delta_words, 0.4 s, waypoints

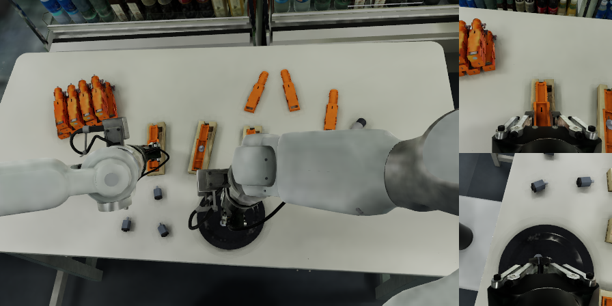R -128 851 243, -35 94 -4, -11 0 99, 5. L -304 839 431, -4 81 58, 100 0 8, 26. Camera 872, -12 90 43, 99 13 0

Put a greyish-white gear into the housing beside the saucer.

R right 0 close 5 L down 3 near 2 tipaway 1 close 13
